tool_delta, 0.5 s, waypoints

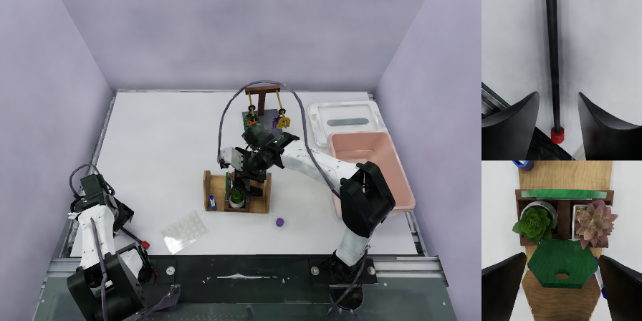R 23 851 434, -52 86 2, 4 0 100, 87. L -383 911 307, -28 94 20, 55 -1 83, 48. Camera 948, 0 86 52, 100 0 0

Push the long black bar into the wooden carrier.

R500500500500501500501 L494498521501499500499
